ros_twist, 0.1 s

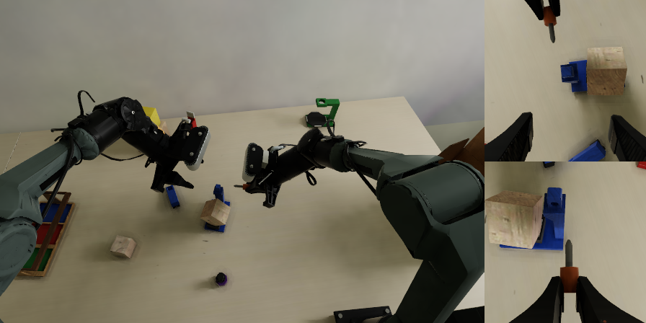R 354 -89 102, 12 56 -82, 98 -21 0, 14. L 362 50 177, 2 -43 -90, -90 38 -20, 60. Camera 4 -34 723, 57 -5 -82, -9 -100 0

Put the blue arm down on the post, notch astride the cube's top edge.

right_twist: {linear: {x: 0.000, y: 0.000, z: 0.000}, angular: {x: 0.00, y: 0.00, z: 0.00}}
right_gripper: {position: 0.000}
left_twist: {linear: {x: 0.008, y: 0.114, z: -0.055}, angular: {x: 1.00, y: -0.65, z: -0.32}}
left_gripper: {position: 0.060}
